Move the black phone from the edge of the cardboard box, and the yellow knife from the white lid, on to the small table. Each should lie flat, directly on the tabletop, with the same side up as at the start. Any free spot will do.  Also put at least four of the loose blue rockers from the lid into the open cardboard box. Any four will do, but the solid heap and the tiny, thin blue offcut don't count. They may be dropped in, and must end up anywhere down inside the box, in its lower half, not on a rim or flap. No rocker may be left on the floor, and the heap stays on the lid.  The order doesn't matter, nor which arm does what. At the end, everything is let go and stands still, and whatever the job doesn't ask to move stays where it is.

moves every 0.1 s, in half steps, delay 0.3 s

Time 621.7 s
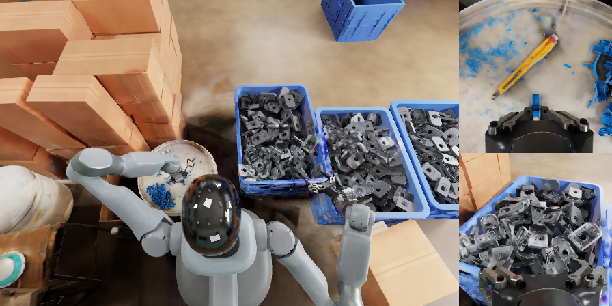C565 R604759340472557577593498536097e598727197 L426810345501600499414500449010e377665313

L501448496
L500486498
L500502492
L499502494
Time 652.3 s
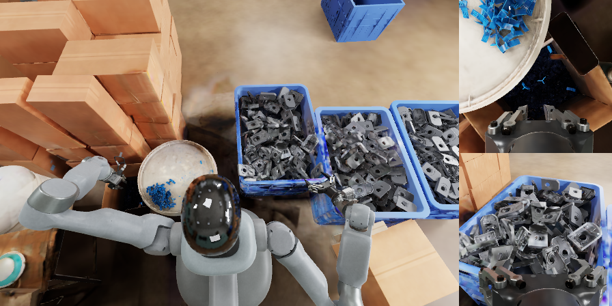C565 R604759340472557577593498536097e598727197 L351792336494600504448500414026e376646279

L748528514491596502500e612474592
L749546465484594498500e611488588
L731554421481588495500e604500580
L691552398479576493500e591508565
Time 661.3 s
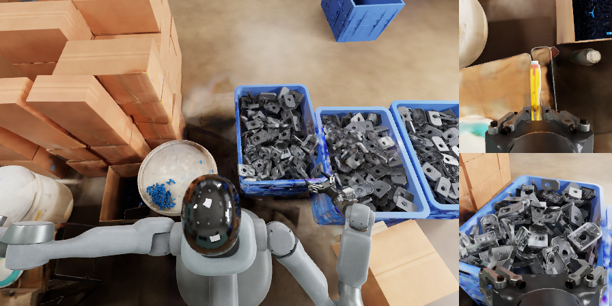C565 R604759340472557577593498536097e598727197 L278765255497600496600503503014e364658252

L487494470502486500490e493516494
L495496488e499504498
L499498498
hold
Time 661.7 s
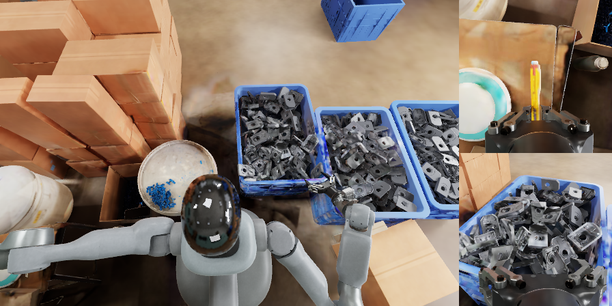C565 R604759340472557577593498536097e598727197 L275765242500600500596500529014e360664249

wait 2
L499518494
L501534488500498500490
L505538489
L503522495
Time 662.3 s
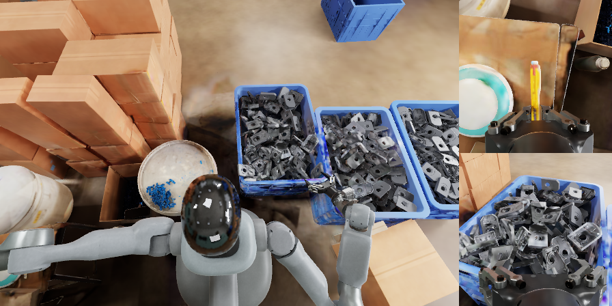C565 R604759340472557577593498536097e598727197 L274764241500600500595500530014e360665249

L501516494500498500490
L499518494
L504520493
L503518495
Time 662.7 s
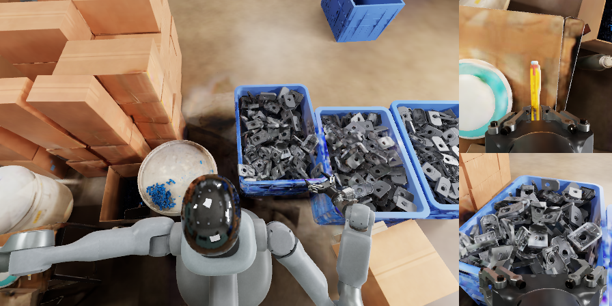C565 R604759340472557577593498536097e598727197 L274770239499600500595501531014e359667248

L503514497
L501514496
L501514496500498500490
L501514496
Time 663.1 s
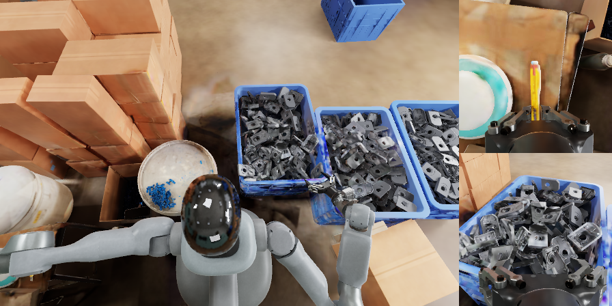C565 R604759340472557577593498536097e598727197 L275773237499600500595501532014e359668247

L502508499
L502504499
hold
hold
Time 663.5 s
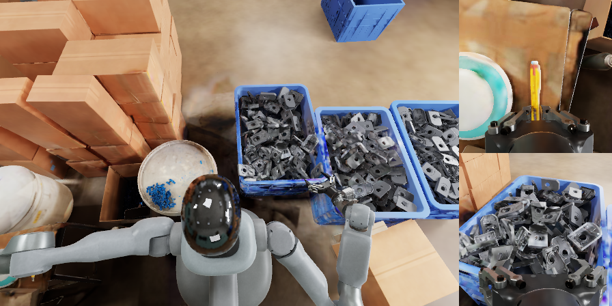C565 R604759340472557577593498536097e598727197 L274775237499600500595501532014e358669247

hold
L500502500500500500531
L500502500500500500531
L500500500500500500525
L500500500500500500507
hold
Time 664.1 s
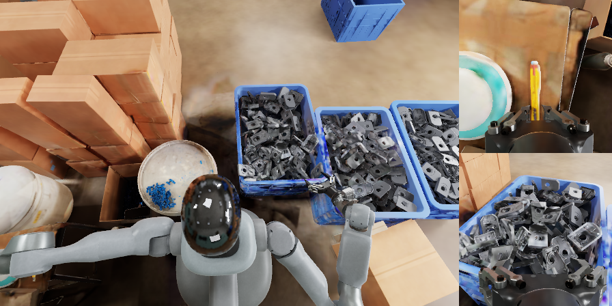C565 R604759340472557577593498536097e598727197 L275776237499600500595501533027e358669247

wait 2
L500456500
L500410500
L532400505497516505500
L570422515492532506500
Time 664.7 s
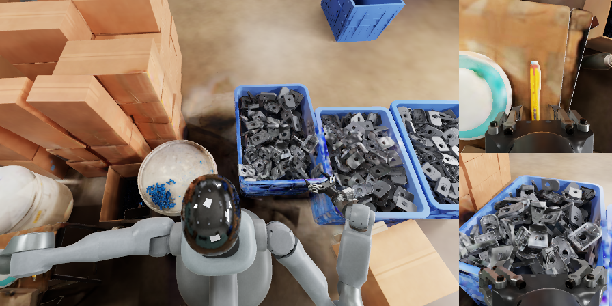C565 R604759340472557577593498536097e598727197 L275775237500600500595500532043e359667247

L567470520496522499500
L533504516499506496500
L509508506
hold
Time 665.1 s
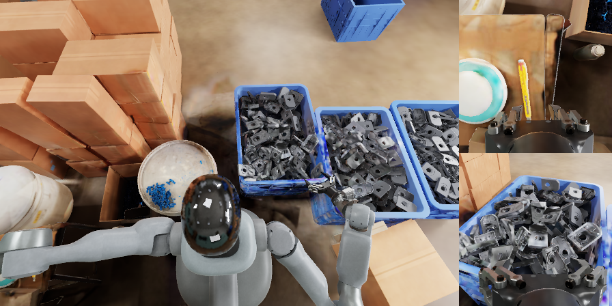C565 R604759340472557577593498536097e598727197 L282757237496600497598505521043e368653248

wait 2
L499500504e502498500
L502508517498504501500e504494507
L506516536493510504500e508486518
L517526559491516504500e511480529
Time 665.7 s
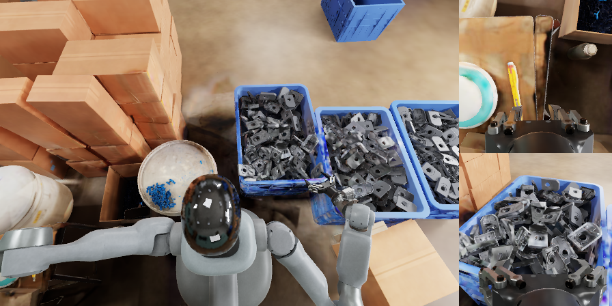C565 R604759340472557577593498536097e598727197 L285758239497600497598503519043e370650249

L527536578489520504500e515478541
L536546591485526505500e517476549
L550554602480532506500e521474557
L566560610478540507500e524476563
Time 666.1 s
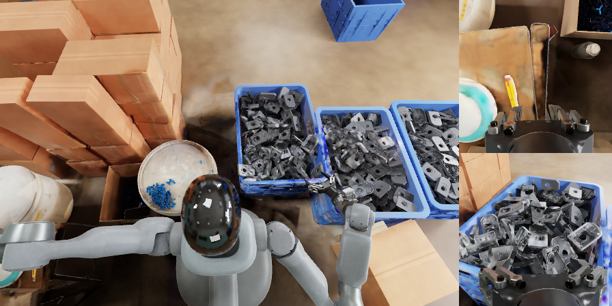C565 R604759340472557577593498536097e598727197 L285762247493599492599508511043e372648253

L582568614478548507500e526478570
L600574614476552505500e527482578
L620580609476558505500e528488583
L634580602477564503500e529494583
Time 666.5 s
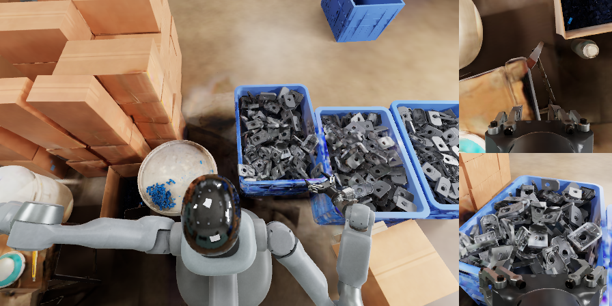C565 R604759340472557577593498536097e598727197 L293772267481596480597516484043e376643266

L650582585477566501500e528500583
L660580571480568497500e528506581
L670576553483566494500e527510578
L666568536485562492500e524514572
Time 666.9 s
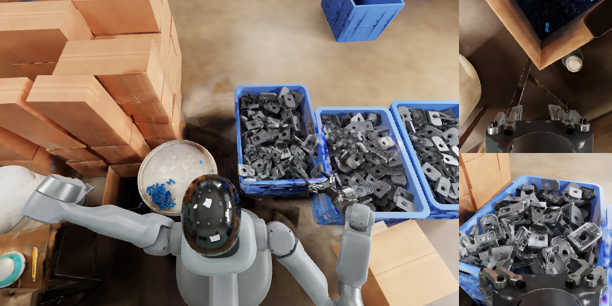C565 R604759340472557577593498536097e598727197 L314786290465591476580516442043e381641282

L662558518486558488500e522518565
L645546504491550487500e520516554
L622534496493542488500e516516543
L593524489494530490500e513512532
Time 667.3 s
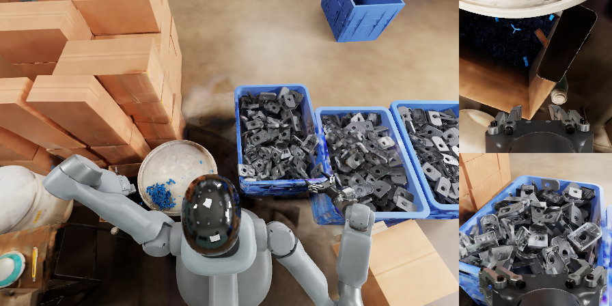C565 R604759340472557577593498536097e598727197 L345800301457589485544506411043e387643297

L555512493498518493500e508508518
L522504495499506498500e504502507
L506500499
hold
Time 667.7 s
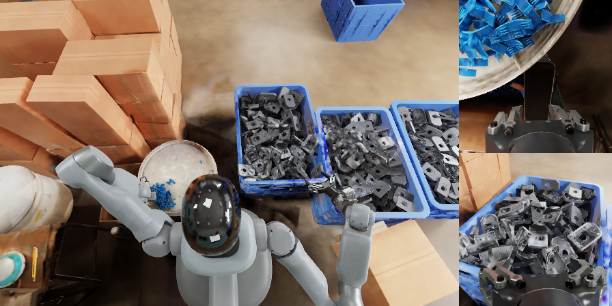C565 R604759340472557577593498536097e598727197 L365806302460591492520501402043e389646306

hold
hold
L492520498500502500536
L484536496500504500536
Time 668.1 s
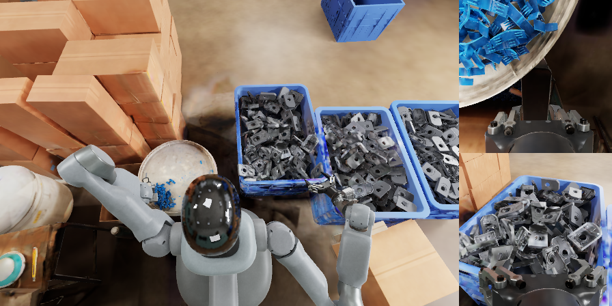C565 R604759340472557577593498536097e598727197 L368807301461592493518500402043e390647307

L482538496500502500525e508538553
L488522499500502500507e533520553
L488516499
L488518499
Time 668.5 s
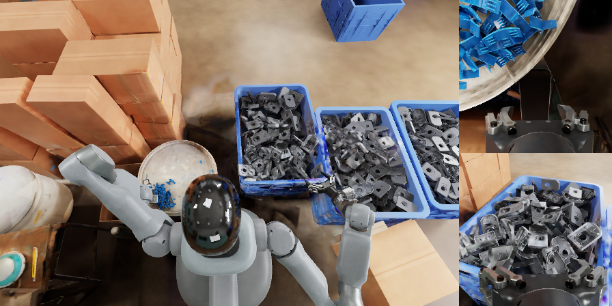C565 R604759340472557577593498536097e598727197 L367812301461592494516500401075e388651310

L490518500e511522529
L491516502e521518534
L489512502
L492512500
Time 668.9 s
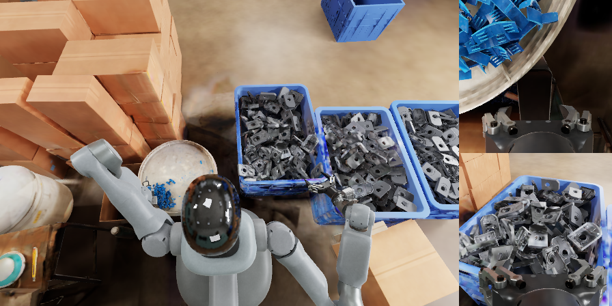C565 R604759340472557577593498536097e598727197 L365815300461592494515500401079e391655317

L493512502
L495512503e515514522
L495510503e521514525
L495504503
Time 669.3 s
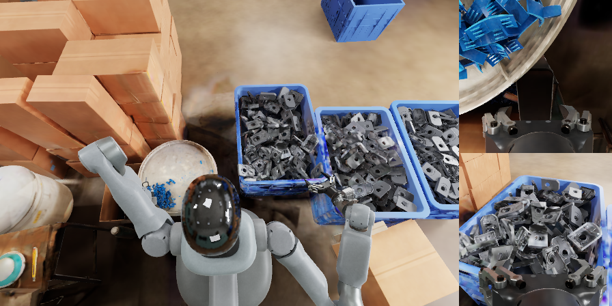C565 R604759340472557577593498536097e598727197 L363818300461592494515500401079e393658321

hold
hold
hold
L498500501500498500460
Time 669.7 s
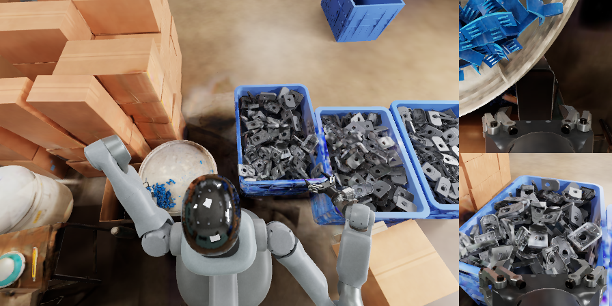C565 R604759340472557577593498536097e598727197 L363819300461592494515500401079e394660324

L500500502500498500460
L500500502500500500460
L500500500500500500460
L500500500500500500460
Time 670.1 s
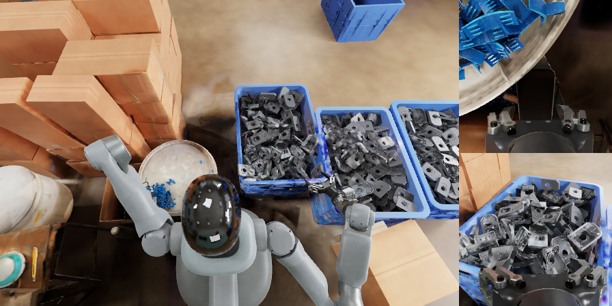C565 R604759340472557577593498536097e598727197 L363819300461592494516500401062e394660324

L500500500500500500460
L492496490
L484494480
L480480473
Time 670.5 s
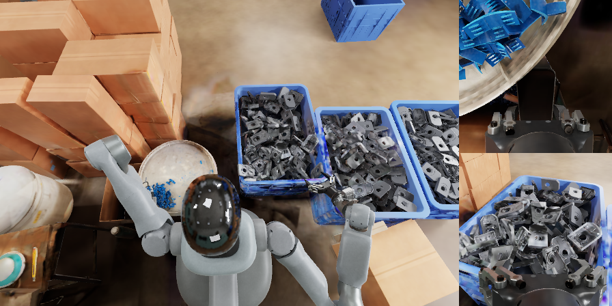C565 R604759340472557577593498536097e598727197 L363820300461592494516500401056e395660324

L480468471
L478446478
L478432482
L478426489
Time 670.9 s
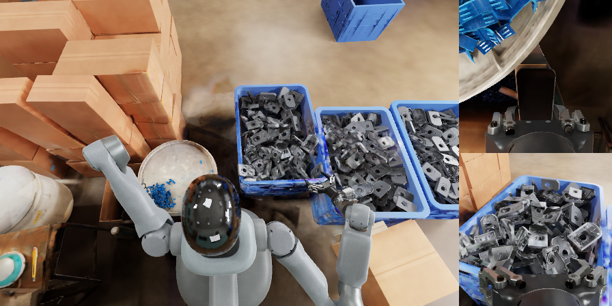C565 R604759340472557577593498536097e598727197 L360817297461592494515500401056e395657322

L479426487
L486456490
L494486492
L501498494
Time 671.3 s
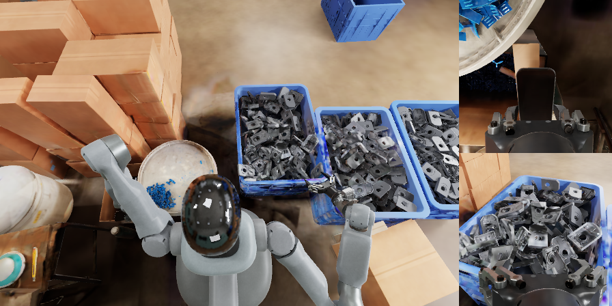C565 R604759340472557577593498536097e598727197 L356804295461592494515500401056e403647317

L499500494
L499500496
L499500496
hold
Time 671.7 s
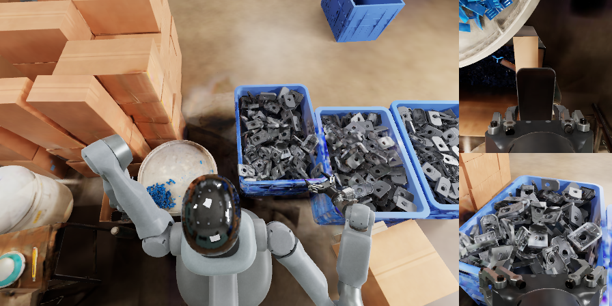C565 R604759340472557577593498536097e598727197 L355800295461592494516500401056e406642314

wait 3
L494498507e497498495
L475494527506500499490e488490481
L447484559515502499490e476482461
L415470578518500500490e464476442
L386454588520500501490e454474425
L360436586522502503490e448478409
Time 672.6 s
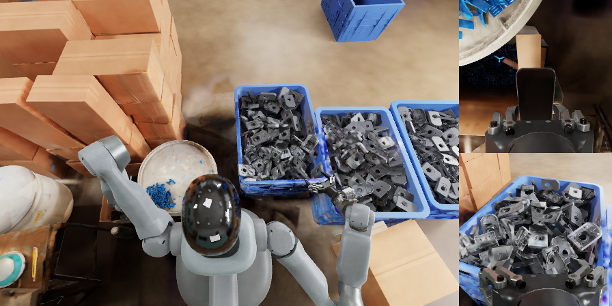C565 R604759340472557577593498536097e598727197 L354800296462592495516501401056e405642313

L338420568521502505490e442484398
L322410540517500506490e438494391
L310406504510498509490e435506386
L308408469506498510490e435518386
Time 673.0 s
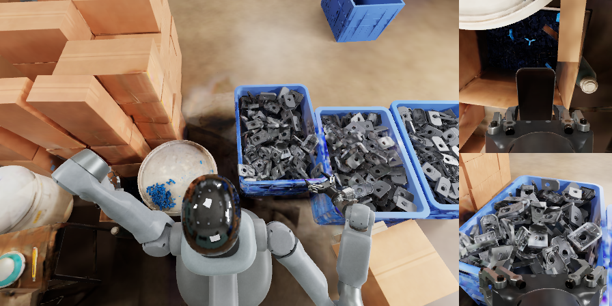C565 R604759340472557577593498536097e598727197 L330790313463593509514515402056e394637295

L311418432500496510490e438530391
L322430400494492509490e442542400
L341444382490490508490e446550407
L360458370488490507490e451554420
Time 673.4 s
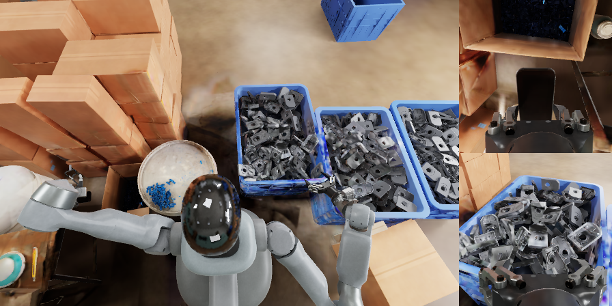C565 R604759340472557577593498536097e598727197 L295774309460591513513519403056e381639272

L383472369486492505490e458554434
L406482377485490505490e465552448
L428486396485490503490e472544462
L452490425489494502490e481532475
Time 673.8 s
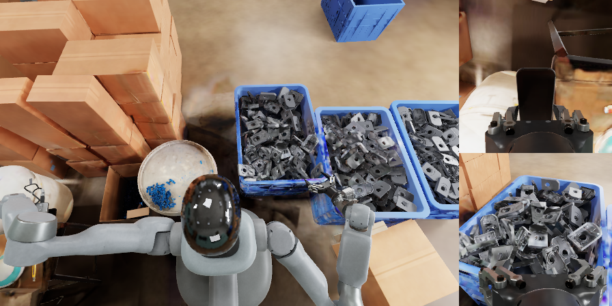C565 R604759340472557577593498536097e598727197 L266766284457590502517510402056e370649254

L468490455495496503490e491518486
L486492482e498506493
L493494496
L496496499
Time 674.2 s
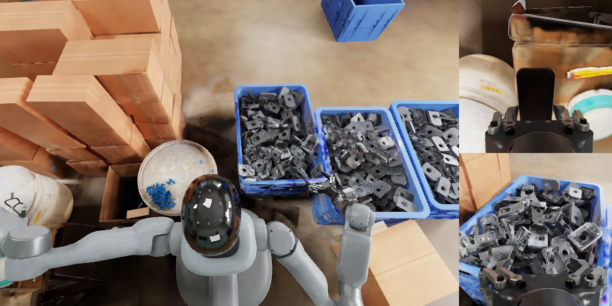C565 R604759340472557577593498536097e598727197 L254765264457590491522500402056e365657247

L496494499
L496494499
L496494499
L496496499
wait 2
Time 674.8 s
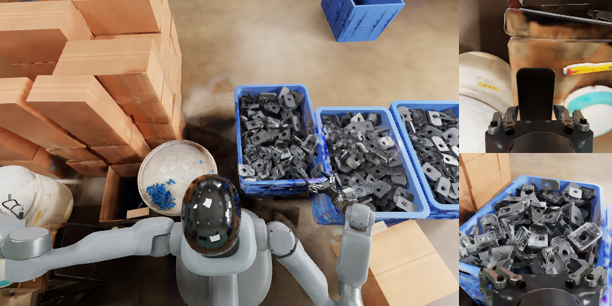C565 R604759340472557577593498536097e598727197 L253765263457590490522500403056e365658246

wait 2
L500518500
L500534500
L504542501
L504534501
L502526500
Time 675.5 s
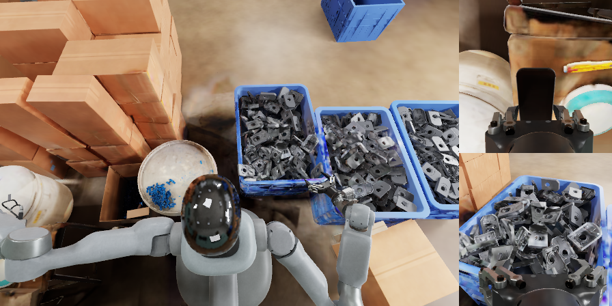C565 R604759340472557577593498536097e598727197 L252766263456589490523500403056e364659247

L502520500
L502518500
L502516500
L502516500
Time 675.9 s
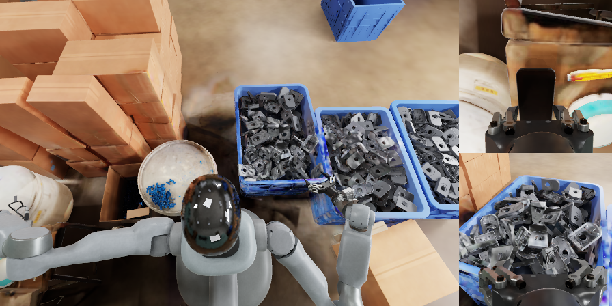C565 R604759340472557577593498536097e598727197 L252772263456589490522500403056e362661247

L502516500
L502516500
L502512500
L502506500
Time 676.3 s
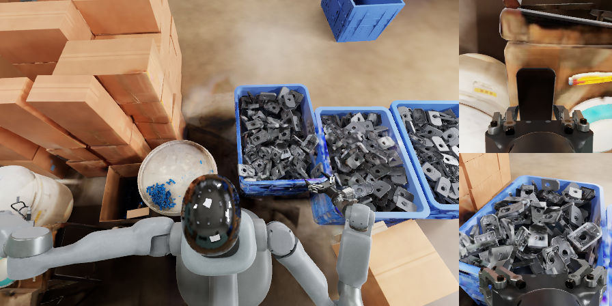C565 R604759340472557577593498536097e598727197 L252774263456589490522500403056e362662247

hold
hold
hold
L502502500500500500517
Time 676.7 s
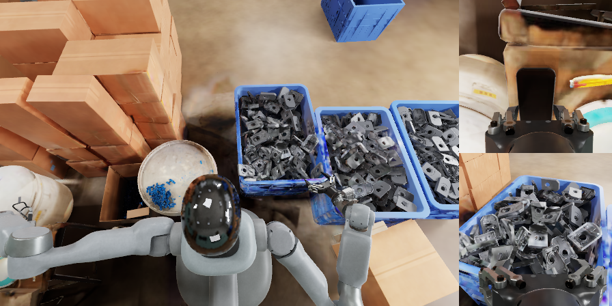C565 R604759340472557577593498536097e598727197 L253776263456589490522500403056e361663247

L502502500500500500517
L502500500500500500514
hold
hold
hold
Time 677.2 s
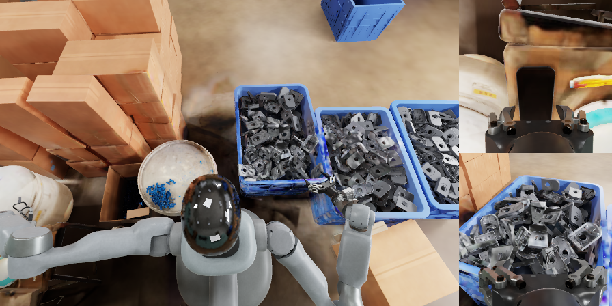C565 R604759340472557577593498536097e598727197 L253776263456589490523500403069e361663247

hold
L510478502
L519456505
L522442509
L526448510
L519428509
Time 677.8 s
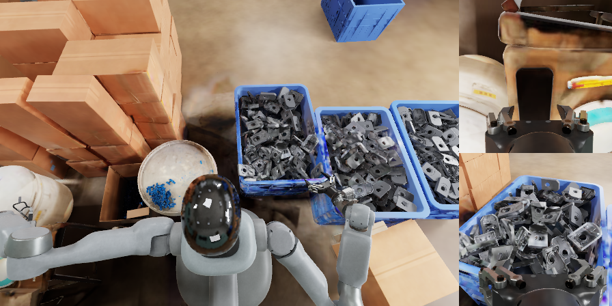C565 R604759340472557577593498536097e598727197 L254773263456589490523500403071e363661247

L507404504
L497432503
L493476502
L501506502
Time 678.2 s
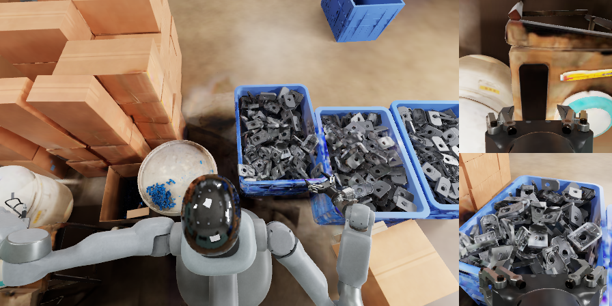C565 R604759340472557577593498536097e598727197 L258759264457590490522500403071e368654245

hold
hold
hold
hold
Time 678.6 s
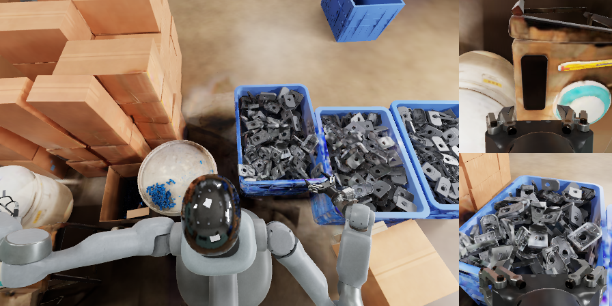C565 R604759340472557577593498536097e598727197 L258753264456589490523500403071e370651245

hold
hold
hold
hold
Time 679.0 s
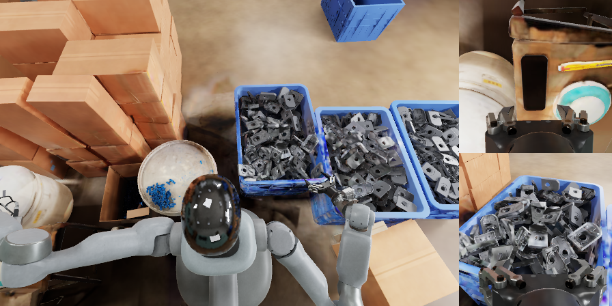C565 R604759340472557577593498536097e598727197 L258754264456589490523500403071e370651245

hold
hold
hold
hold
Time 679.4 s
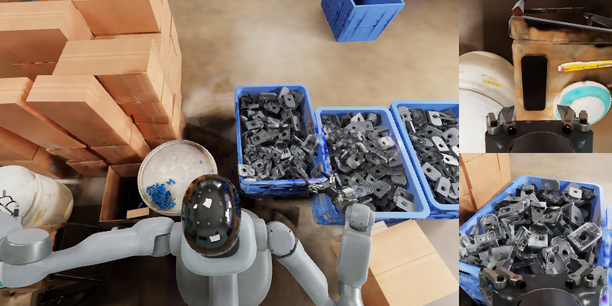C565 R604759340472557577593498536097e598727197 L258754264456589490523500403071e370651245

hold
hold
hold
hold
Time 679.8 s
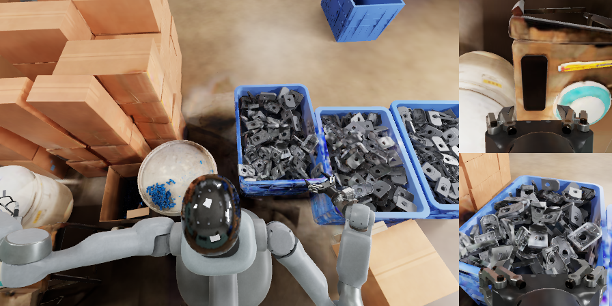C565 R604759340472557577593498536097e598727197 L258754264456589490523500403071e370651245

done
